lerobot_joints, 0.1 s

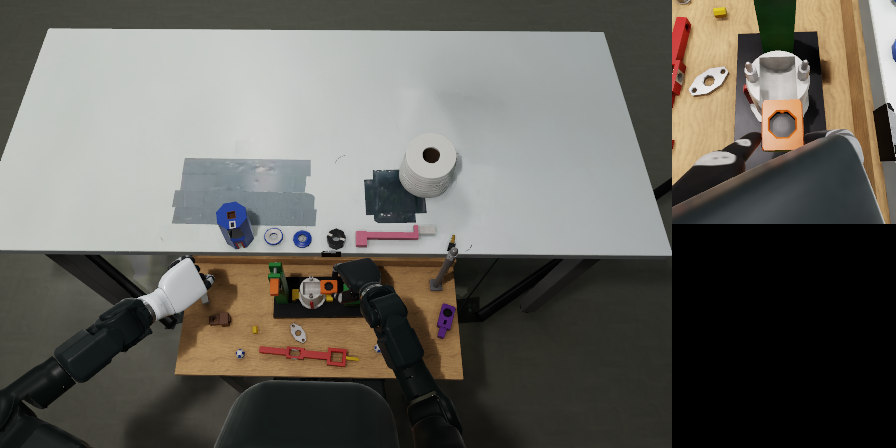R joints -34 -4 19 5 -67 8 49, 468 -12 9, -2 60 -80, 100 2 -1, 33, tips -17 87 194, -10 134 187, -19 101 133, -40 110 125, -61 122 120. L joints -41 73 -54 -17 61 -7 -10, 427 302 87, 15 9 -99, 52 -85 0, 70, tips 62 71 158, 54 172 156, 50 112 118, 72 114 107, 94 120 97. Camera 77 -37 1145, 44 2 -90, 5 -100 0
{"right_j1.pos": -33.8, "right_j2.pos": -4.4, "right_j3.pos": 19.3, "right_j4.pos": 4.7, "right_j5.pos": -67.3, "right_j6.pos": 7.8, "right_j7.pos": 49.5, "right_grip.pos": 34, "right_thumb_x.pos": -16.7, "right_thumb_y.pos": 86.6, "right_thumb_z.pos": 194.4, "right_index_x.pos": -9.7, "right_index_y.pos": 134.5, "right_index_z.pos": 186.9, "right_middle_x.pos": -18.6, "right_middle_y.pos": 100.6, "right_middle_z.pos": 133.4, "right_ring_x.pos": -40.0, "right_ring_y.pos": 109.8, "right_ring_z.pos": 125.4, "right_little_x.pos": -60.8, "right_little_y.pos": 122.2, "right_little_z.pos": 120.1, "left_j1.pos": -40.8, "left_j2.pos": 72.7, "left_j3.pos": -53.7, "left_j4.pos": -16.7, "left_j5.pos": 61.3, "left_j6.pos": -6.6, "left_j7.pos": -10.2, "left_grip.pos": 70, "left_thumb_x.pos": 61.5, "left_thumb_y.pos": 70.9, "left_thumb_z.pos": 158.0, "left_index_x.pos": 54.5, "left_index_y.pos": 172.3, "left_index_z.pos": 156.4, "left_middle_x.pos": 50.3, "left_middle_y.pos": 112.0, "left_middle_z.pos": 117.9, "left_ring_x.pos": 71.7, "left_ring_y.pos": 114.1, "left_ring_z.pos": 106.9, "left_little_x.pos": 94.1, "left_little_y.pos": 119.6, "left_little_z.pos": 96.7}

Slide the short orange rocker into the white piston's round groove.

{"right_j1.pos": -34.0, "right_j2.pos": -4.3, "right_j3.pos": 19.4, "right_j4.pos": 5.3, "right_j5.pos": -66.9, "right_j6.pos": 7.2, "right_j7.pos": 49.5, "right_grip.pos": 15, "right_thumb_x.pos": -16.7, "right_thumb_y.pos": 86.5, "right_thumb_z.pos": 194.4, "right_index_x.pos": -9.7, "right_index_y.pos": 134.4, "right_index_z.pos": 186.8, "right_middle_x.pos": -18.6, "right_middle_y.pos": 100.6, "right_middle_z.pos": 133.4, "right_ring_x.pos": -40.0, "right_ring_y.pos": 109.8, "right_ring_z.pos": 125.4, "right_little_x.pos": -60.8, "right_little_y.pos": 122.2, "right_little_z.pos": 120.1, "left_j1.pos": -40.8, "left_j2.pos": 72.7, "left_j3.pos": -53.7, "left_j4.pos": -16.7, "left_j5.pos": 61.3, "left_j6.pos": -6.6, "left_j7.pos": -10.2, "left_grip.pos": 75, "left_thumb_x.pos": 61.5, "left_thumb_y.pos": 71.4, "left_thumb_z.pos": 158.1, "left_index_x.pos": 54.5, "left_index_y.pos": 172.3, "left_index_z.pos": 156.4, "left_middle_x.pos": 50.3, "left_middle_y.pos": 112.0, "left_middle_z.pos": 117.8, "left_ring_x.pos": 71.7, "left_ring_y.pos": 114.1, "left_ring_z.pos": 106.9, "left_little_x.pos": 94.1, "left_little_y.pos": 119.6, "left_little_z.pos": 96.7}
